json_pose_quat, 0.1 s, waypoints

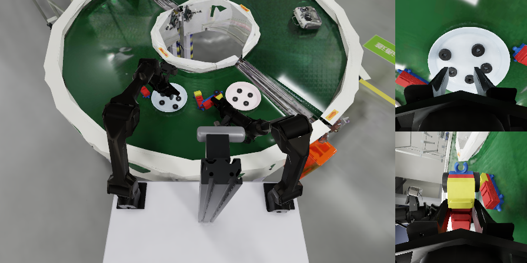R 404 -36 105, 72 67 -20, 2 -31 -95, 31. L 450 180 73, 17 -14 -98, 46 89 -4, 41. Camera -191 30 936, 47 0 -88, 3 -100 1
{"right": {"position": [0.404, -0.036, 0.105], "rotation": [0.545, -0.742, 0.224, -0.320], "gripper": 0.031}, "left": {"position": [0.450, 0.180, 0.073], "rotation": [0.101, 0.231, 0.967, -0.046], "gripper": 0.041}}

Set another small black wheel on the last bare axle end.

{"right": {"position": [0.404, -0.035, 0.106], "rotation": [0.544, -0.743, 0.226, -0.318], "gripper": 0.015}, "left": {"position": [0.455, 0.212, 0.051], "rotation": [0.095, 0.221, 0.970, -0.024], "gripper": 0.042}}
